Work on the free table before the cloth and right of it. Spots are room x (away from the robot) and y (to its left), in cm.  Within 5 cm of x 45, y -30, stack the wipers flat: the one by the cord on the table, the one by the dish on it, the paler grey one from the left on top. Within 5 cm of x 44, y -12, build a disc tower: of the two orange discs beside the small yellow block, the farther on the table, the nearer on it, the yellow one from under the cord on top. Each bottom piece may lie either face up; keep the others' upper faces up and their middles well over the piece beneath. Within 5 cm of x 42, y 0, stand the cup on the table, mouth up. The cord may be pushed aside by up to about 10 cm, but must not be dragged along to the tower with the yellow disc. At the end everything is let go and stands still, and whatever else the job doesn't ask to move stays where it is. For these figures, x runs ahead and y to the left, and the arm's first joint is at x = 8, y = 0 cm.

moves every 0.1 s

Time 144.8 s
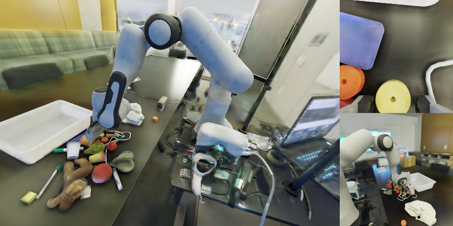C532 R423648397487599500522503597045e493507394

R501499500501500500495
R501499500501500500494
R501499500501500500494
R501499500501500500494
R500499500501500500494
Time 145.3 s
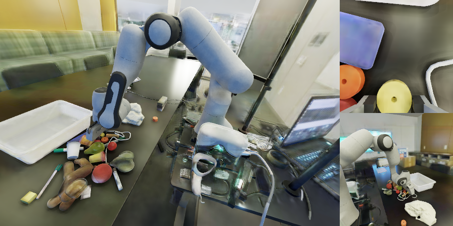C532 R423648397487599500522503597035e493507393

R500499500501500500495
R500499500500501500495
R500494501500501500507
R500489501
R501483501
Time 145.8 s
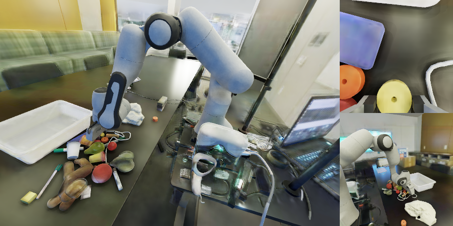C532 R423647397487599500522502598035e494506393

R501478500
R504472501
R507467501
R510464502
R512463503
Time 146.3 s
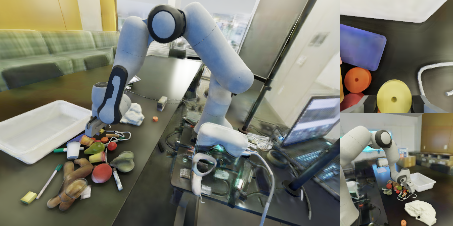C532 R423640398485599501522503598035e496501393

R512472502
R510481501499501497500
R508489500499500497500
R506494500
R504496500
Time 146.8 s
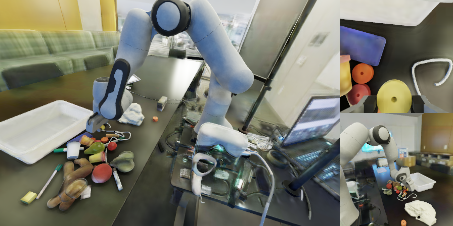C532 R425635398485599501522503597035e499496393

R503495500
R502495500
R501495500
R501496500
R501498501
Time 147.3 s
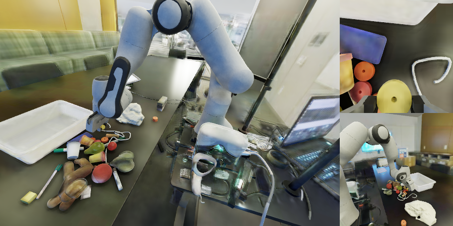C532 R425634398487599500522503597035e499495393

hold
hold
hold
hold
hold
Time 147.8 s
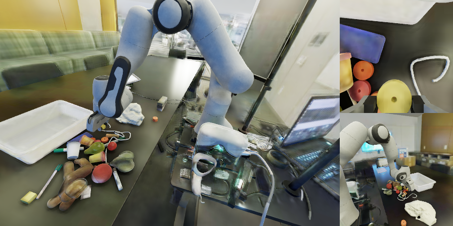C532 R426634399487599500523503597035e500494394

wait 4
R505492503
R511484508500501500500
R519473514
R526465517
R531461520
R535460521501501500500
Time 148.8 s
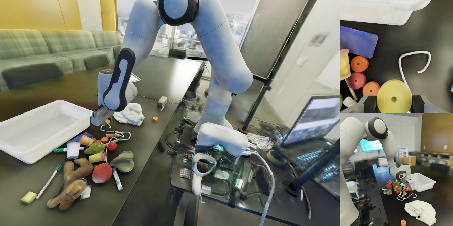C532 R431626404487599500524503597035e505487396

R537462521
R538465521501502500500
R539468523
R539471524
R539473526501502500500
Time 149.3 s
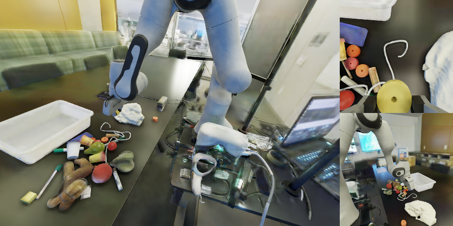C532 R444615412488599501525502597035e515475400

R540475526
R540477526
R540479527
R540481527501502501500
R540482527
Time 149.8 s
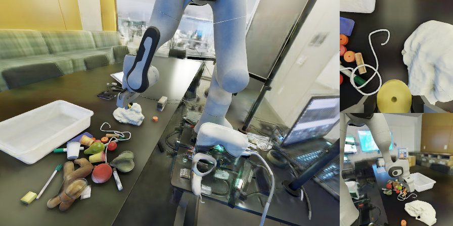C532 R458609422490599501527502596035e525468404

R540485526
R540487526
R540490526500502502500
R539493525500503502500
R538498525501503502500
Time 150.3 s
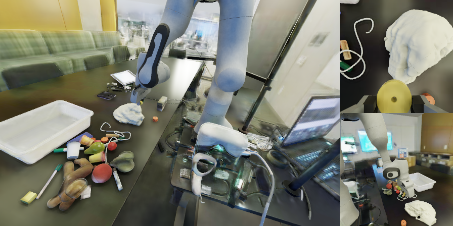C532 R472607432490600501528502596035e533464409

R537503525501503502500
R535511523501503502500
R533517522501503502500
R529525521501503501500
R526533520
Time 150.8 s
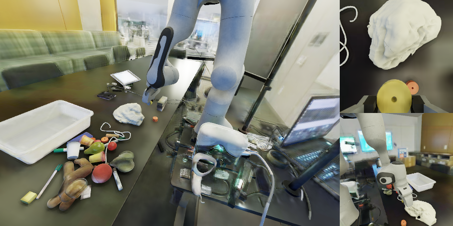C532 R486610441489599502530501595035e536464415

R522542518
R519548516
R517551515500503500500
R514552514
R506540511
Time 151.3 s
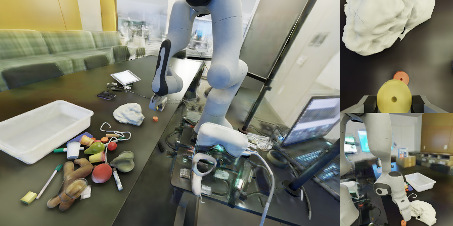C532 R496623446490599503533500595035e530472428

R501538510
R498535509
R498532509
R497532507
R497530506
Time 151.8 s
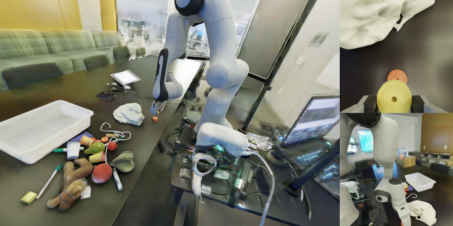C532 R498632448490599502533501594035e525481437

R496527505
R495525505
R495522506
R496521506
R497520506
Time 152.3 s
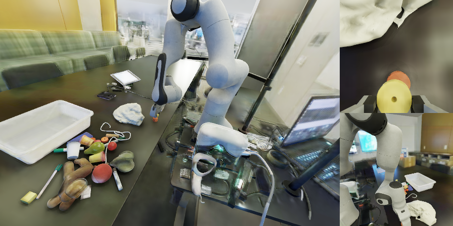C532 R497637448490599502533502594035e522486440

R497520506
R498518506
R497515506
R498513506
R497511506
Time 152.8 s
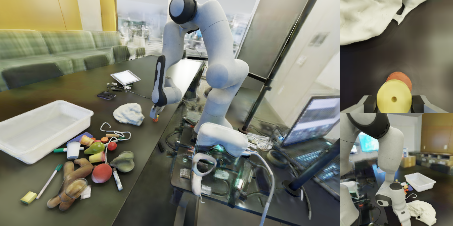C532 R497639448490599502533502594035e521489442

R498510506
R498510506
R498510505
R499508503
R499505501
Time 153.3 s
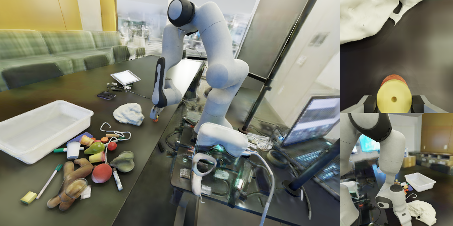C532 R497641449489599503532501595035e520491443

hold
R499498499
R499497499
R499496499
R499496499
R499496499
R499496499
R499496499
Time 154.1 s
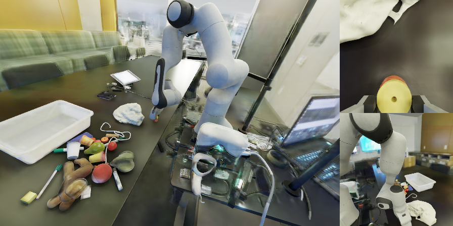C532 R497642449489599503533501594035e519492444

R499496499
R499497499
R500497499500500500523
R500497499500500500523
R501498498500500500515
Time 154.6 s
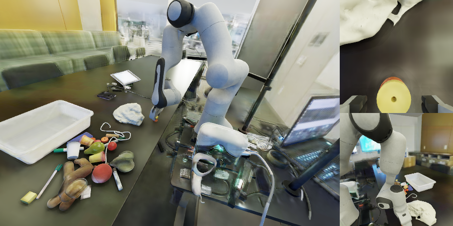C532 R496642450489599503533501594060e520492443

R501498498
R502499498
R502499498
R502499499
hold
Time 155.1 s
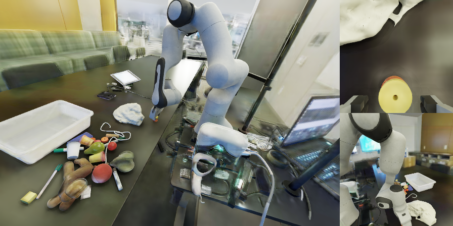C532 R496641449489599503533501594057e520491443

hold
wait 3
R501489500
R501477499
R498464496500497500500
R495455492499493500500
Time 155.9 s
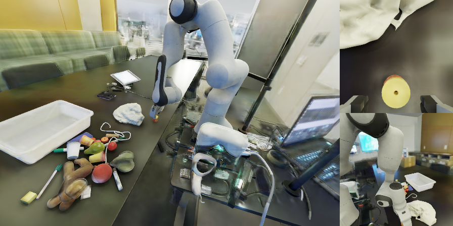C532 R496636449489599503532501595057e522486440

R488453485500486500500
R484454480500479500500
R480458476501474500500
R479461475501472500500
R478464476501472500500
